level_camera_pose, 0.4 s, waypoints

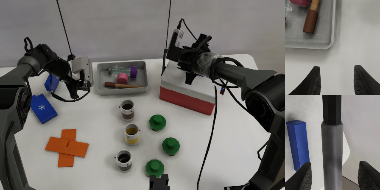R 190 722 675, 29 70 66, 27 -72 64, 45. L -202 801 632, 42 88 23, 17 18 -97, 31. Camera 919, 0 81 59, 100 0 0
R547681419529570566527428564045 L450700408542588523517518403031

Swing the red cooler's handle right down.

R547683420527570566527429565044 L450700408542587523517518403032
